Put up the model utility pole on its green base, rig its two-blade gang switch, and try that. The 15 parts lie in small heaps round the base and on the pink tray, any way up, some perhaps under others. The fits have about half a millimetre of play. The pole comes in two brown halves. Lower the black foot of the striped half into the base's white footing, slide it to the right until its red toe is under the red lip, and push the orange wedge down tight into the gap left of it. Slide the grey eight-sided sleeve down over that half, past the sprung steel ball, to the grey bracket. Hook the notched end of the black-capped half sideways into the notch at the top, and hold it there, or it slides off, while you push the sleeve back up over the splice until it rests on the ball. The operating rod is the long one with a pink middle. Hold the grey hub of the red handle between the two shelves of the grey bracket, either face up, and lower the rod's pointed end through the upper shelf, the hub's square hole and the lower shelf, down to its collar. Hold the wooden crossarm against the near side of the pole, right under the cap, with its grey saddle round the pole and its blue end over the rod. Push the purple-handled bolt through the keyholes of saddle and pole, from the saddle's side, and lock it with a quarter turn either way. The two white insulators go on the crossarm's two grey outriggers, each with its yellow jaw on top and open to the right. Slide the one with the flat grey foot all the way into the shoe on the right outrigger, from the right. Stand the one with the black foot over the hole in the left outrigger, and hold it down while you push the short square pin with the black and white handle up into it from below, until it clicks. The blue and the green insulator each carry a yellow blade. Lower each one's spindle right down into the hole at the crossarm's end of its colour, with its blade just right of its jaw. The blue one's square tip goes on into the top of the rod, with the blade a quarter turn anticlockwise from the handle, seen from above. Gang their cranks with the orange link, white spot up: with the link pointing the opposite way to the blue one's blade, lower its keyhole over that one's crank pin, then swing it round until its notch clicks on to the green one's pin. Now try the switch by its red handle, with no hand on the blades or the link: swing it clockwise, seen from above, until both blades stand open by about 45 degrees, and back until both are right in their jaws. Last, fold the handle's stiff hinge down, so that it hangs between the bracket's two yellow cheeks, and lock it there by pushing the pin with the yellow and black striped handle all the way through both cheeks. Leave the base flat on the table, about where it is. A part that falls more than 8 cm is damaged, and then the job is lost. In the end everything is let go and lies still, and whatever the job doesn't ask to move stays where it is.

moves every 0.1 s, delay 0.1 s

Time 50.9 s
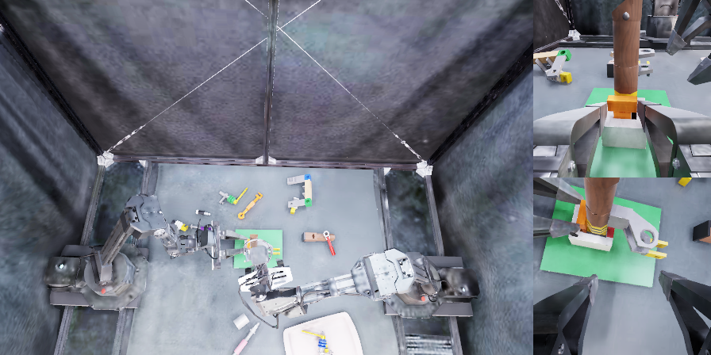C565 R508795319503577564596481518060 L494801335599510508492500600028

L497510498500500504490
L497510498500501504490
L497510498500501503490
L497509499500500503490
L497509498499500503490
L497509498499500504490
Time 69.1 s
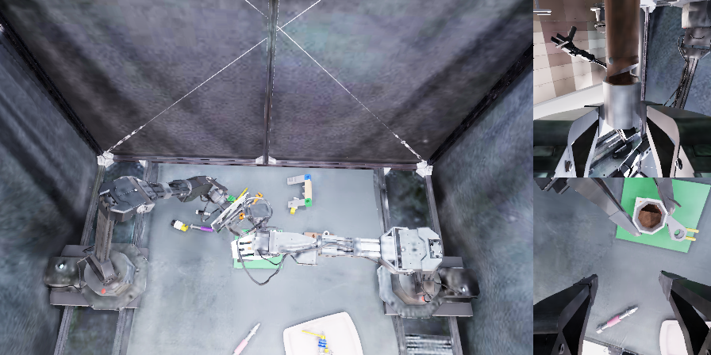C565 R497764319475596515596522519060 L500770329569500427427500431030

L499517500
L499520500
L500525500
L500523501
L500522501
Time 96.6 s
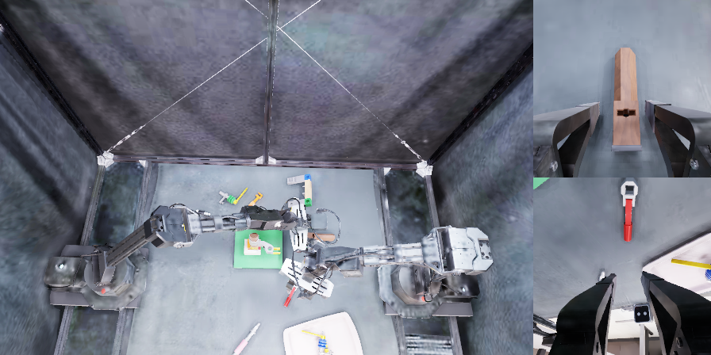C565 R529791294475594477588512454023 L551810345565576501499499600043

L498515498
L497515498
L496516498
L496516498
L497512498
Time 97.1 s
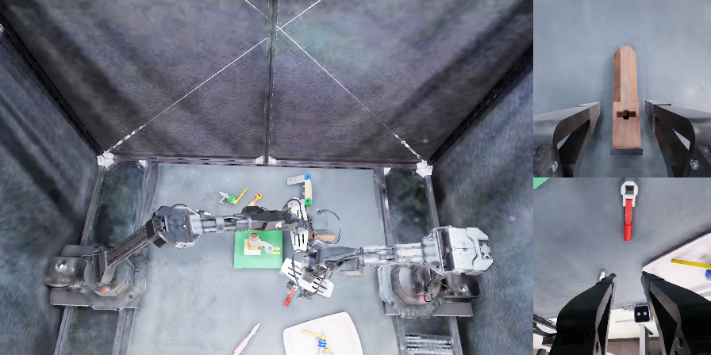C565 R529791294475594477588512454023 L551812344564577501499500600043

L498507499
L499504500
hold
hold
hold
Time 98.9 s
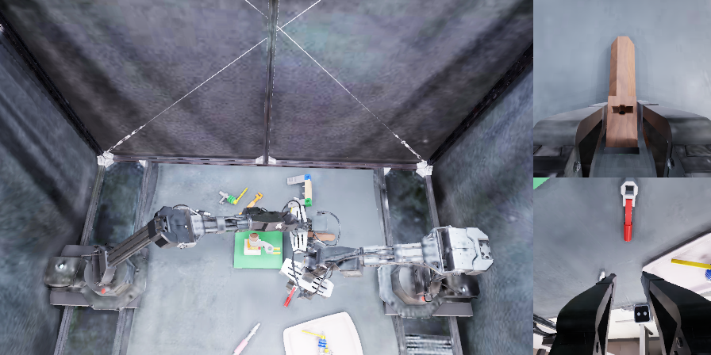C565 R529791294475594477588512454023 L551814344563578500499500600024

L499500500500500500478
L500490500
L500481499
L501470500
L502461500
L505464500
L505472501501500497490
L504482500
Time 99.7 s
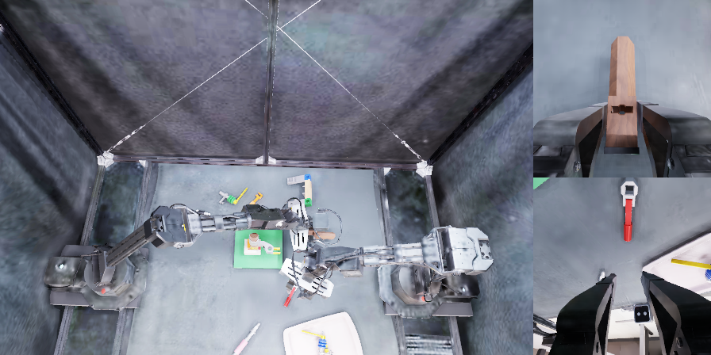C565 R529791294475594477588512454023 L550808344561579500499501600024

L504483500
L504483500500500497490
L504483500500500497490
L503487500
L502492500
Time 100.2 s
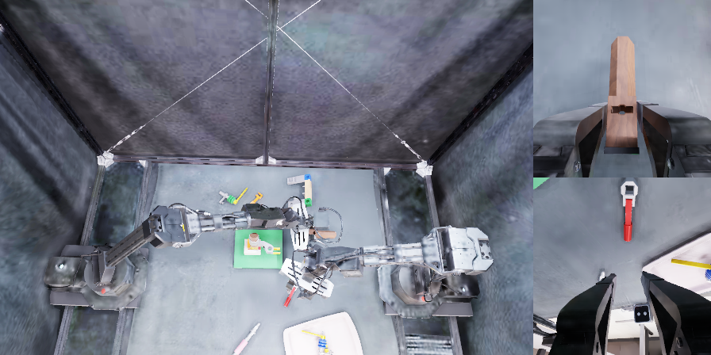C565 R529791294475594477588512454023 L550805344562578500499501600024

L501497500
hold
hold
hold
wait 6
R506506507507497497524 L494493510497496501490
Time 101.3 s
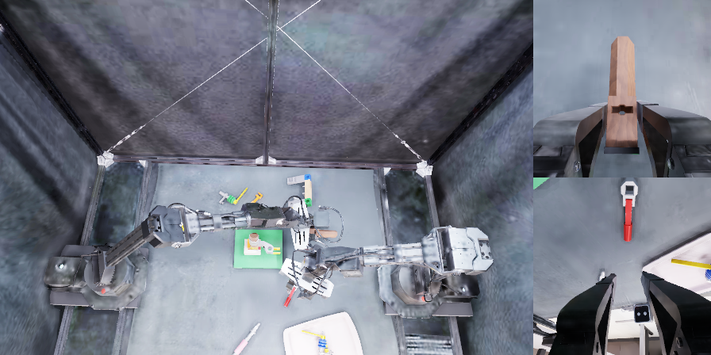C565 R529791294475594477588512454023 L551804344563578500499501600024

R511512516513494495524 L489487519493493503490
R518516527524489492514 L481473539491488504490
R523516533531485491500 L474465556491485504490
R521510539537482492500 L468457567491483503490
R517505544540481492500 L464456567490482504490
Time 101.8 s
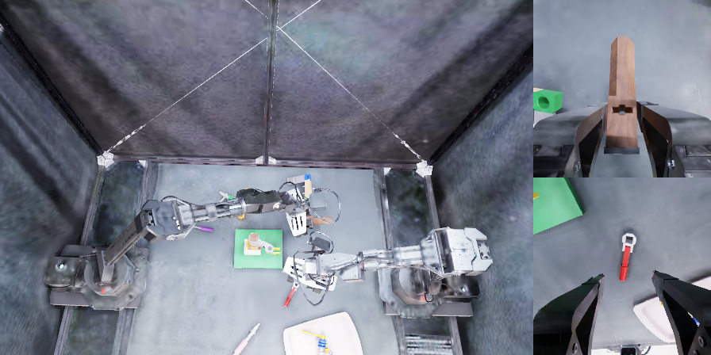C565 R536796306486599509595516472046 L543793358559581500483512598024

R506497546542480495500 L458456561486480505490
R499491545543479496500 L453457555484479506490
R488485540543477499500 L448460544477476509490
R480481534542476501500 L445463534472473512490
R469479524540474503500 L450473514467474515490
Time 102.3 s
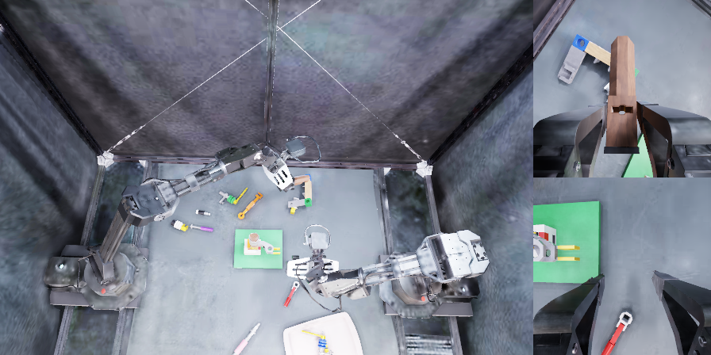C565 R534792325479577560598517513046 L522774379549587495447534577024

R461478516539473504500 L457480498466476516490
R452480505536470505500 L466491479464479519490
R447482496534469506500 L472502468463480522490
R447489492527471505500 L474510464464482527490
R448493490522474505500 L476512461464483530490
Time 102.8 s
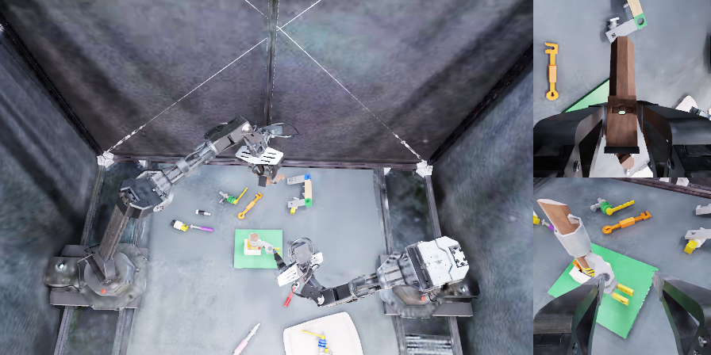C565 R515785328445539574581505558046 L507765369531588463415543530024

R460497497513483503500 L480511449466487532490
R470498506507491503500 L483511440468491533490
R483497507503496503500 L486509438475495530490
R491496504502499502500 L486509439479497527490
R495495501 L488510452486498518490
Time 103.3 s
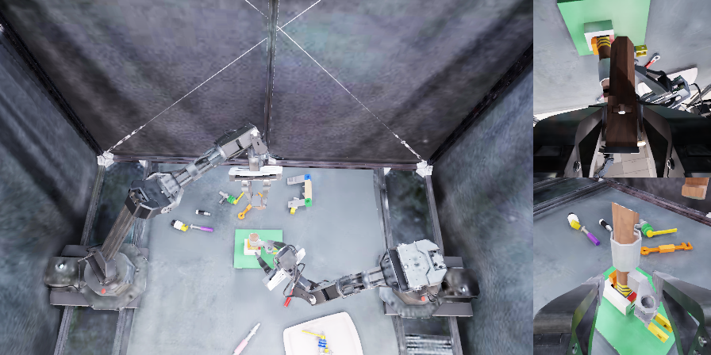C565 R504787329433530568571499570046 L500764345504574433400507502024

R496494500 L490507464493499510490
R497494500 L494505480497500505490
R497495500 L496505491497500504490
R498495500 L497506496497500503490
R499496500 L497506498498500503490
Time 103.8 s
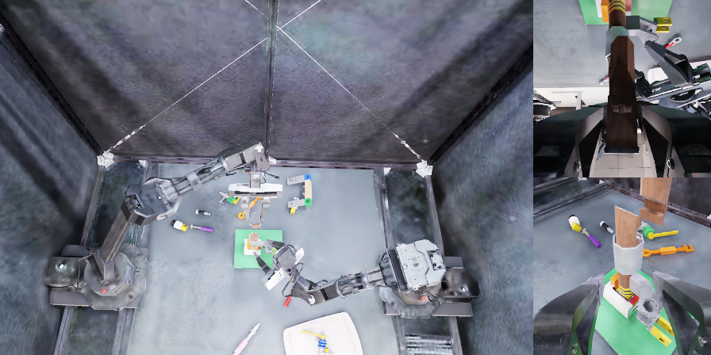C565 R503786329433529568571499570046 L498764337500571430400501501024

R499498500 L497506499498500503490
L497506499498500503490
L497506499498500503490
L498505499
L499504500
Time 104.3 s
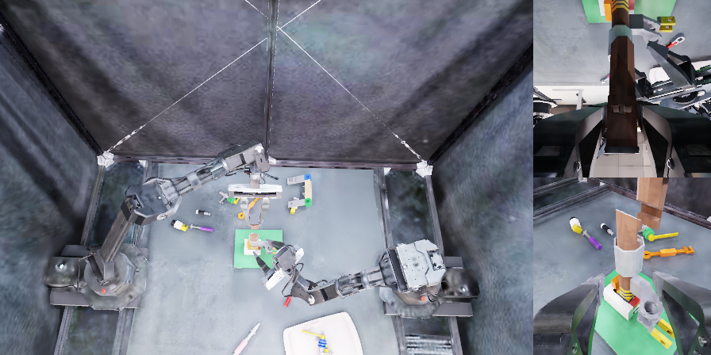C565 R503786329433529568571499570046 L497765336499570429400500501024

L500503500
L500503501
L500504501
L500503500
L500502501
hold
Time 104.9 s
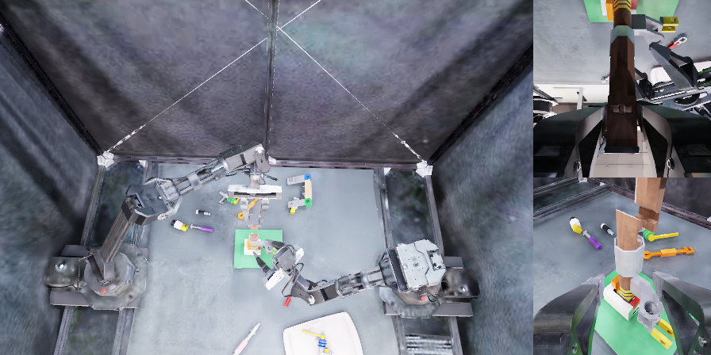C565 R503786329433529568571499570046 L497765336498570428400498501024

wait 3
R495500506
R491501511
R488503515
R489505515
R490506511
R490505509
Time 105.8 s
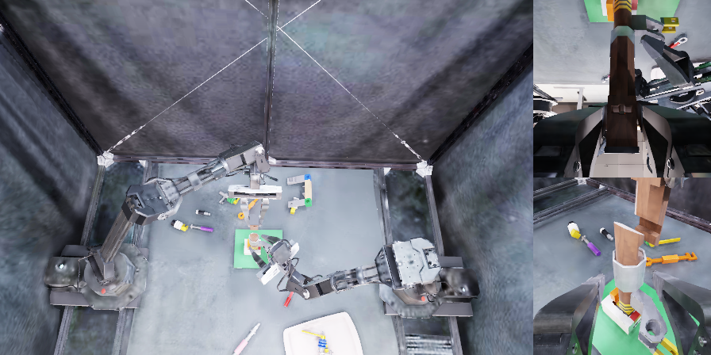C565 R498786334433528568571499570046 L497765336498570428400498501024

R493504506
R497503503
R499503501
R499503501
R499503501
R499502501
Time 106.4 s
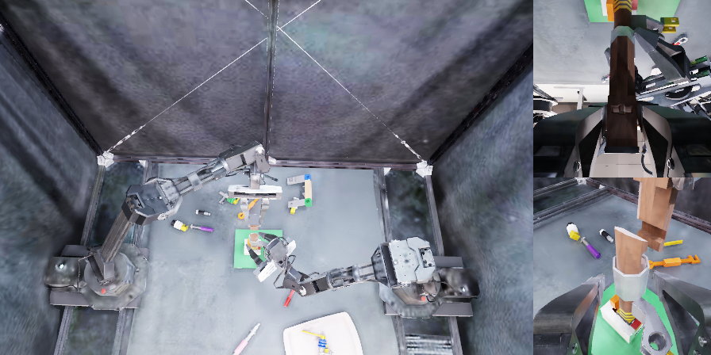C565 R497787335433529568571499570046 L497765336498569428400498501024

hold
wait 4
R501501500500500500494
R500500500500500500494
R500499499500500500489
R500500499500500500489
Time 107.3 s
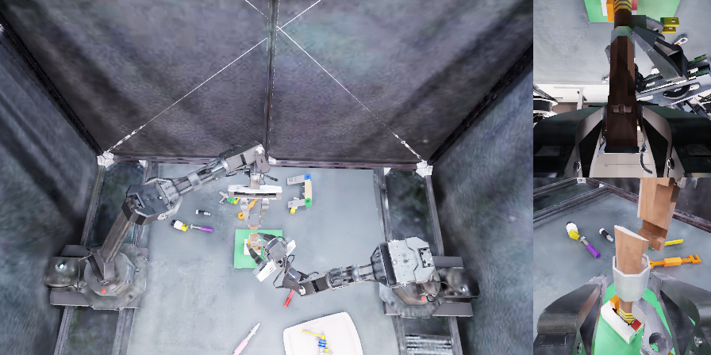C565 R497787335433529568571499570038 L497765336498570428400498501024

R500500500500500500489
R500500500500500500489
R500500499500500500489
R500500499500500500494
R500500499500500500494
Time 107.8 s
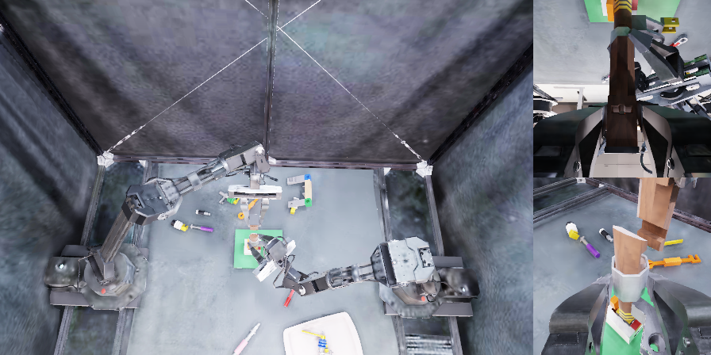C565 R497787335433529568571499570030 L497765336498570428400498501024

R500500499500500500494
R500500499500500500504
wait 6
L500499497
L501499493
L500498494
L500496491
L501493489501502498490
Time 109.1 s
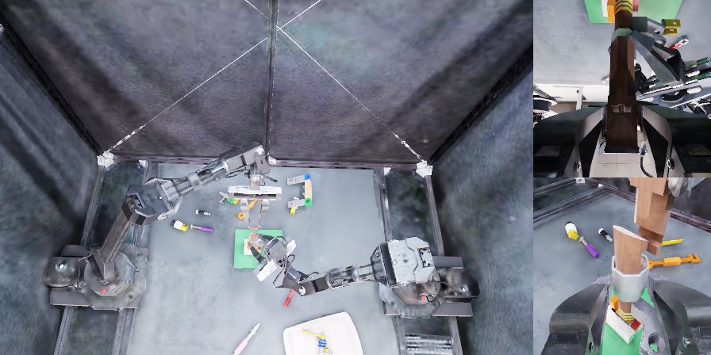C565 R497787335433529568571499570030 L497767336498569428400497501024

L501492490
L500490492
L500490494
L500490495
L500490495
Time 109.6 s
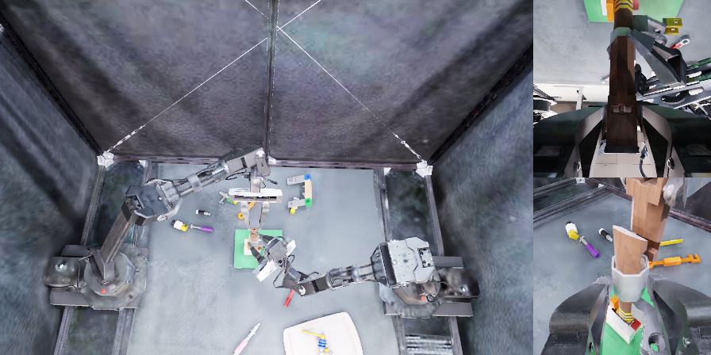C565 R497787335433529568571499570030 L497767334498569428400497501024

L500490495
L501492495
L500495495
L500498499
L500499502
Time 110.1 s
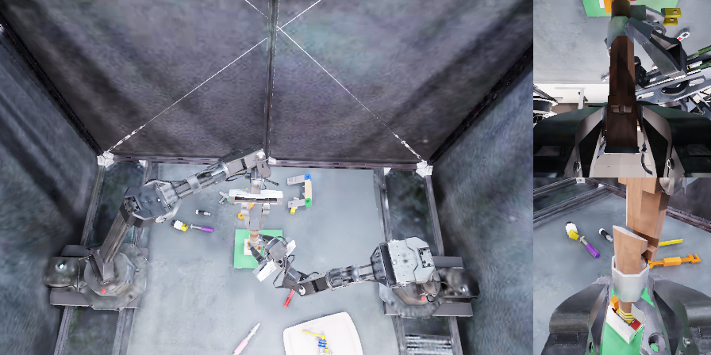C565 R497787335433529568571499570030 L498765332498570428400499503024

L499501502
L499501502
L499501502
L500500503
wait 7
L500500497
L500500493
L500500492499499501490
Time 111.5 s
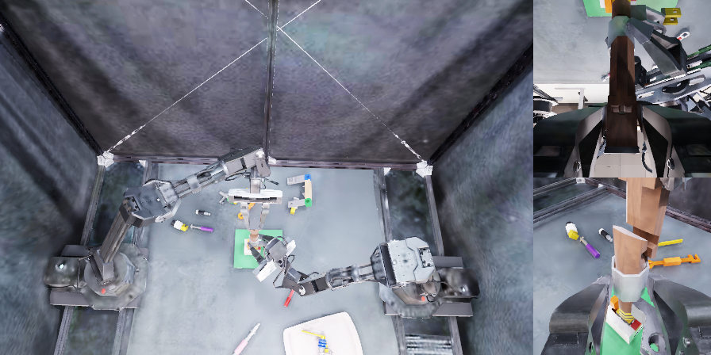C565 R497787335433529568571499570030 L497765333498570428400499502024

L499499492
L499500493
L500499494
L500500494
L500499494
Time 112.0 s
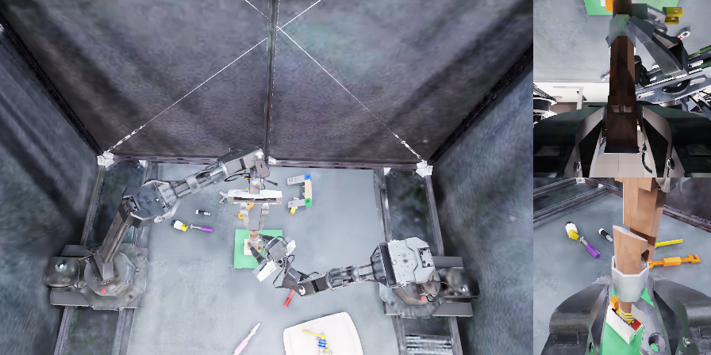C565 R497787335433529568571499570030 L497765332498569428400499501024

L500500494
L500500495
L500500495
L500500496
L501501497
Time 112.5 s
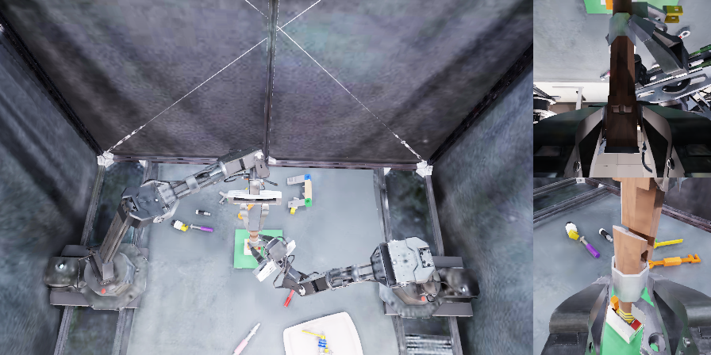C565 R497787335433529568571499570030 L497765332498569428400499501024

L500501497
L500501497
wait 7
L500500501501500499490
L500501501
L500501500502500498490
L500501499502500497490
L500500500500500498490
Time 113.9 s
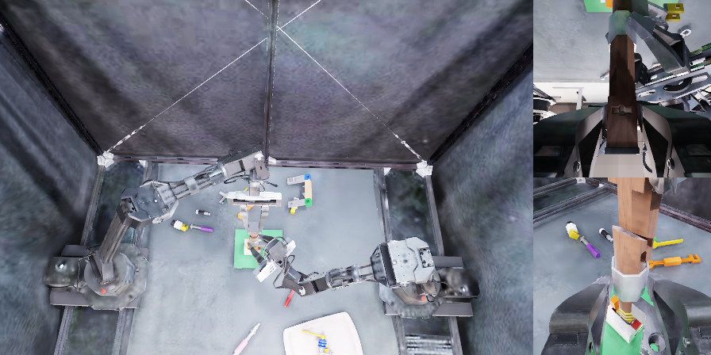C565 R497787335433529568571499570030 L497765331499570429400500501024

L501500500
L501499501498500500490
L502499501498500501490
L502500502498501503490
L502501504499501503490
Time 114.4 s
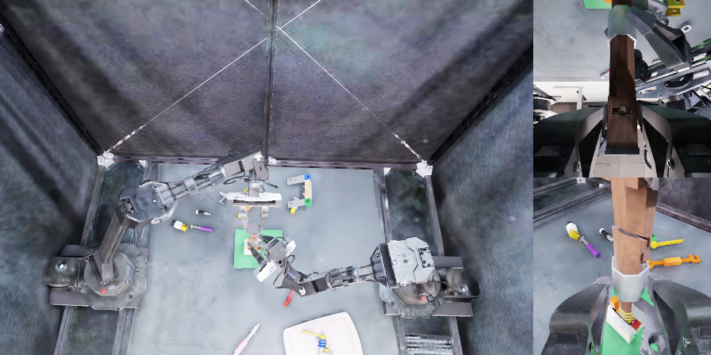C565 R497787335433529568571499570030 L497764330498569428400499502024

L502501504499501503490
L501502504500501503490
L501502504501500502490
L500503503502500501490
L500503503502499499490
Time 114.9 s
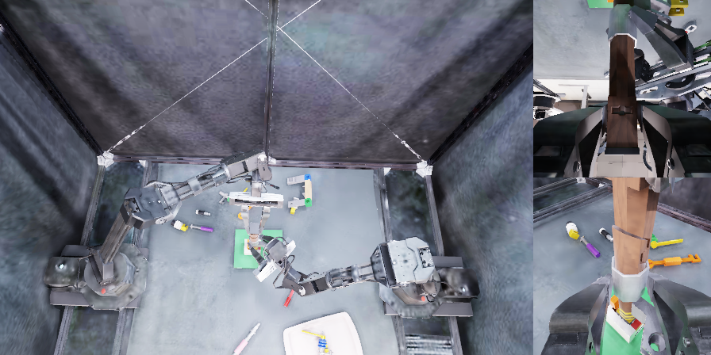C565 R497787335433529568571499570030 L497764330495569428400497504024

L500503503502499498490
L500502504
L500502505500498499490
L500502505
L500502506
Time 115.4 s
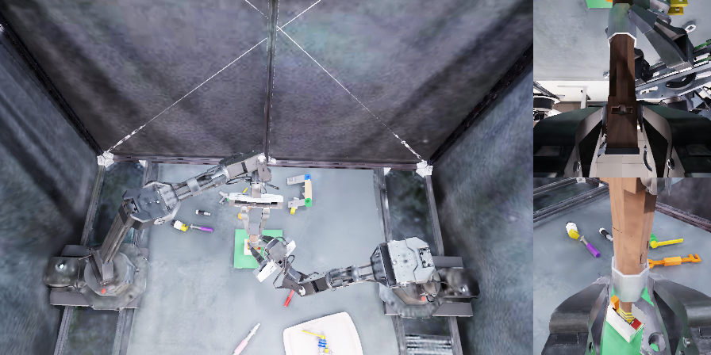C565 R497787335433529568571499570030 L497764329496569428400498504024

L500502506
L500502505
L500502505
L500502505
L500501505
L500501504
L500501503
L500501503
L500501503
L500501502
L500501502
L500501502
L500501502
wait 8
L500500500
L500500498499499500490
hold
hold
L500500498
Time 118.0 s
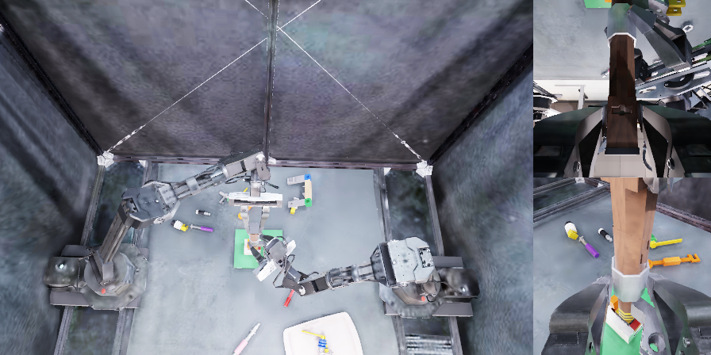C565 R497787335433529569572499570030 L497764330497568427400499502024

L500500498
L500501498
L500501498
L500500498
L500500498
L500500498
L500500498
L500500498
L500500498
L500500498
L500500498
L500500498
L500500498
R500496500 L500500498
R501493499501499501500 L500500498
R501493499 L500500498
R501493500 L500500498
R501493499 L500500498
R501493499 L500500498
R500493499 L500500498
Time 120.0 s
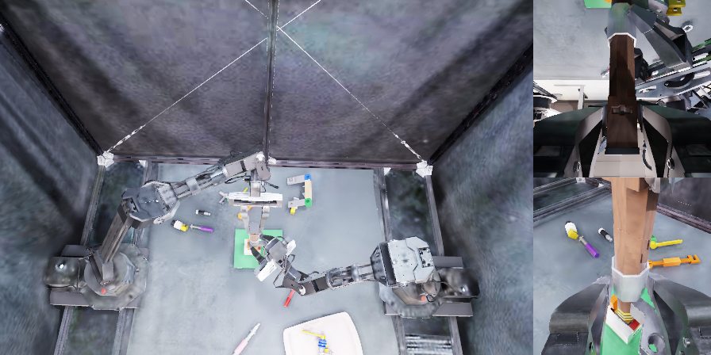C565 R498787335433529568571498570030 L497764330498568427400499502024

R500493499 L500500498
R500493499 L500500498
R501494499 L500500498
R500493500 L499501498
R499493499 L499501498
R499494500
R499495500
R499496500
R499496500
R499496500
R499496500
R499496500
R499496500
R500497500
R500497499
R499497499
R499497499
